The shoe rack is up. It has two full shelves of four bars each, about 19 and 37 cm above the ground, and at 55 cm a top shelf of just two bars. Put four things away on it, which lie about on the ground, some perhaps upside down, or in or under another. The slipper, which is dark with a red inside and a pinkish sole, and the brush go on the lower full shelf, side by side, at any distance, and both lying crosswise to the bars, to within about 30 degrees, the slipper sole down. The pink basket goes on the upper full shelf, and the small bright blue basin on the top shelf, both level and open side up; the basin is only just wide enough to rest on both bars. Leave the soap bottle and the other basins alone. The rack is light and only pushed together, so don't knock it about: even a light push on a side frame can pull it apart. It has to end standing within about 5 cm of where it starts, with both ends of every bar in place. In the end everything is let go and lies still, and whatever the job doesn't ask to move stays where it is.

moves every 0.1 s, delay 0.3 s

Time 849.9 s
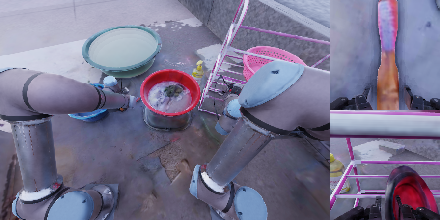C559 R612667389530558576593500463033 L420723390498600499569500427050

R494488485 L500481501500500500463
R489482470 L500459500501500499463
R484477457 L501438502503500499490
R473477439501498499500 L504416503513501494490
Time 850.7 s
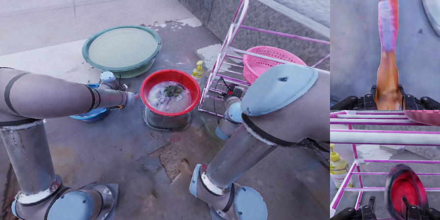C559 R608662380529558576593500464046 L420711390500600502568502427037

R410453462501460479513 L524376495539522489490
R403450474503455476513 L536383486535531498490
R399449482504451475512 L546390479531539506490
R395451483507450475508 L563404472528544513490
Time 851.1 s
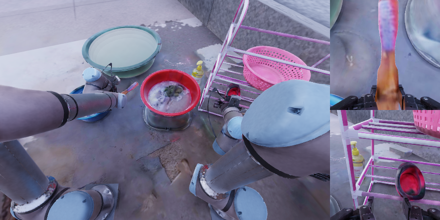C559 R593655363521555581598492479051 L424684392514594530565515425037

R392452483510449476507 L575415467526547518490
R390456481512448478500 L585426464525547521490
R388459478514448479500 L591434463524548523490
R388461476515448480500 L588444464522544522490
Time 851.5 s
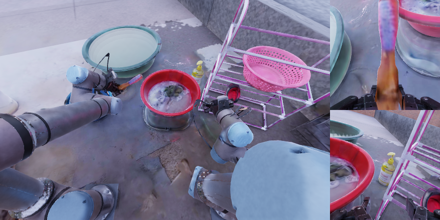C559 R569643358499551586595473517064 L434657388524584549540537416037

R389462475515448480500 L584452466520540521490
R398466476514452482500 L569463472516532517490
R407470477512456483500 L555472478512525514490
R425476480509465487500 L536481485508517509490
